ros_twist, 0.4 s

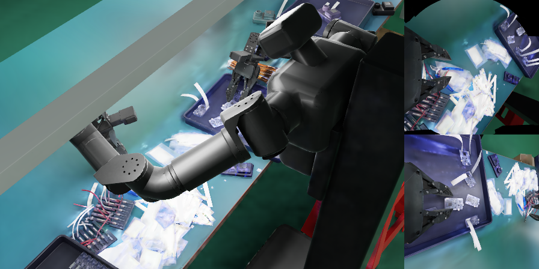R 382 -206 31, 1 51 -86, 100 -3 -1, 40. L 446 278 62, -22 -31 -92, -80 60 -1, 53. Camera -427 951 1253, 45 -55 -70, -77 -64 0

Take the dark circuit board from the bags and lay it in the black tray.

right_twist: {linear: {x: 0.002, y: -0.007, z: -0.024}, angular: {x: -0.02, y: 0.00, z: -0.01}}
right_gripper: {position: 0.027}
left_twist: {linear: {x: 0.003, y: 0.005, z: -0.018}, angular: {x: 0.01, y: -0.01, z: -0.04}}
left_gripper: {position: 0.054}
